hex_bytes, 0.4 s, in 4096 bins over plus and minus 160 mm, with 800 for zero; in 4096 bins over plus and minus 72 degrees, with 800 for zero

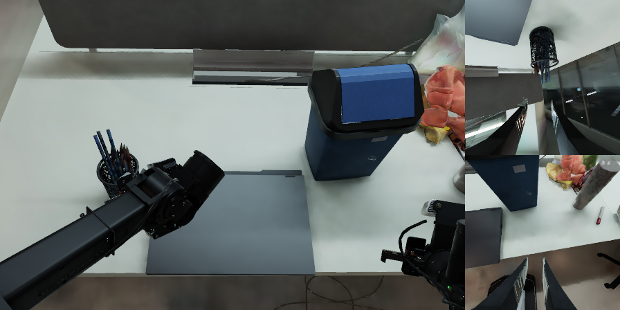R 349 657 266, 13 74 65, 98 -1 -19, 24. L -158 655 411, -49 54 68, -85 -12 -52, 40. Camera 856, 2 82 57, 100 -3 0

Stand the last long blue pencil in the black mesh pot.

800800800800800800B8A8397F176A8008008008C8
